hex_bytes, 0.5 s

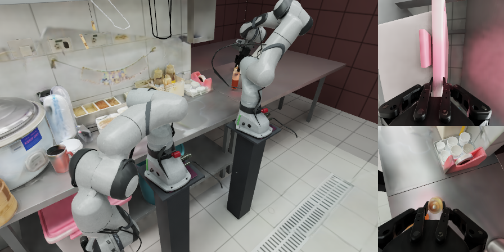R 372 596 1691, -32 94 -9, -31 -1 95, 41. L -479 1013 688, -61 14 78, -9 -99 11, 28. Camera 1264, 0 55 83, 100 0 0

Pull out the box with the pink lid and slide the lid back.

8007FF7E380F7E57F5FD77FF7F1727803803808FF8
